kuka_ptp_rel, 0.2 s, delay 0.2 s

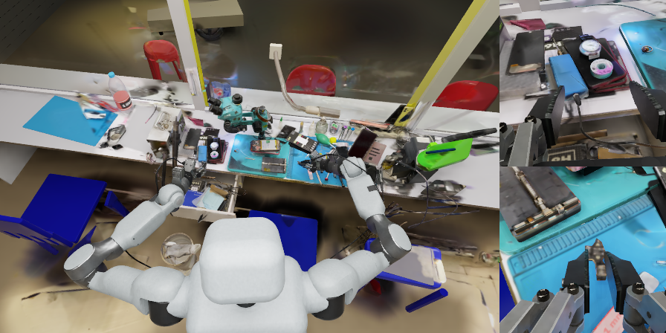R joints -17 37 -17 65 37 -20 -48, 658 -287 34, 52 56 -65, 74 -67 1, 17. L joints 20 -28 29 -107 -78 19 -25, 630 219 111, 83 -24 -50, -27 -96 1, 56. Camera -107 -18 1215, 54 0 -84, -3 -100 -2

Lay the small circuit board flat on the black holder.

R: PTP_REL {A1 4.11, A2 3.16, A3 -2.49, A4 -4.28, A5 -3.04, A6 3.08, A7 -7.61}
R: GRIP(0.0)
L: GRIP(57.1)
